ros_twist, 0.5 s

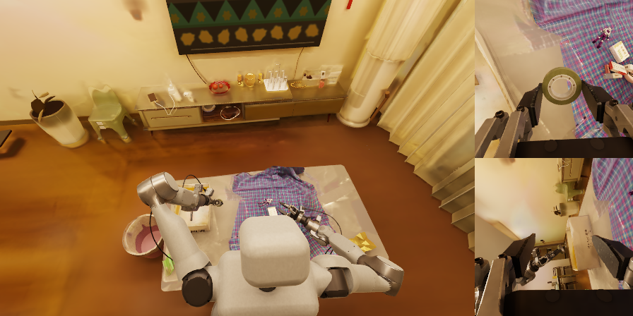R 459 -178 203, 62 79 -5, -13 3 -99, 72. L 505 199 196, 30 -44 -85, -34 -88 33, 47. Camera -117 70 1427, 62 0 -78, -4 -100 -3

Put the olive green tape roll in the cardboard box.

right_twist: {linear: {x: -0.001, y: 0.001, z: -0.001}, angular: {x: 0.00, y: 0.00, z: 0.00}}
right_gripper: {position: 0.072}
left_twist: {linear: {x: 0.012, y: 0.142, z: -0.006}, angular: {x: 0.48, y: 0.28, z: 0.40}}
left_gripper: {position: 0.002}
